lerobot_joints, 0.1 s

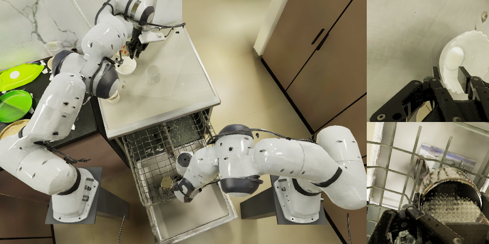R joints 89 72 -3 -107 44 177 3, 102 0 -296, 0 -1 -100, -62 79 -1, 82. L joints -29 65 15 -47 -1 89 -62, 658 273 61, -29 34 -90, -58 69 44, 32. Camera -191 17 1051, 42 0 -91, 0 -100 0
{"right_j1.pos": 88.6, "right_j2.pos": 71.6, "right_j3.pos": -3.1, "right_j4.pos": -106.8, "right_j5.pos": 44.4, "right_j6.pos": 176.8, "right_j7.pos": 3.0, "right_grip.pos": 93, "left_j1.pos": -28.6, "left_j2.pos": 64.8, "left_j3.pos": 14.7, "left_j4.pos": -47.0, "left_j5.pos": -0.6, "left_j6.pos": 88.6, "left_j7.pos": -61.7, "left_grip.pos": 37}

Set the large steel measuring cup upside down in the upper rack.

{"right_j1.pos": 88.2, "right_j2.pos": 72.9, "right_j3.pos": -2.8, "right_j4.pos": -105.3, "right_j5.pos": 44.2, "right_j6.pos": 177.0, "right_j7.pos": 3.0, "right_grip.pos": 47, "left_j1.pos": -28.9, "left_j2.pos": 63.6, "left_j3.pos": 14.5, "left_j4.pos": -53.5, "left_j5.pos": -0.7, "left_j6.pos": 94.5, "left_j7.pos": -61.8, "left_grip.pos": 37}
